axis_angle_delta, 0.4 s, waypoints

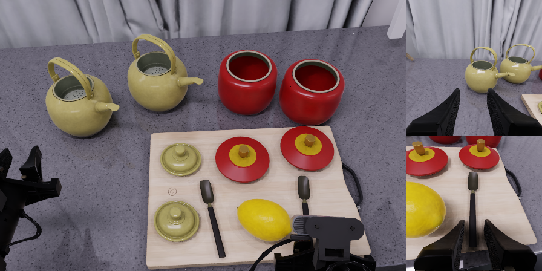R 233 -170 36, 76 -11 -64, -12 -99 3, 30. L 358 283 160, 98 -2 -21, -2 -100 1, 39. Camera 15 32 641, 59 -5 -80, -9 -100 0

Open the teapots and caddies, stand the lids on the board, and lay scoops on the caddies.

right position: 0.0 0.2 -0.5; rotation: 0.81 0.51 -0.27 1.6; gripper: 2.9
left position: 0.0 0.0 0.0; rotation: 0.54 0.84 -0.08 0.5; gripper: 4.0
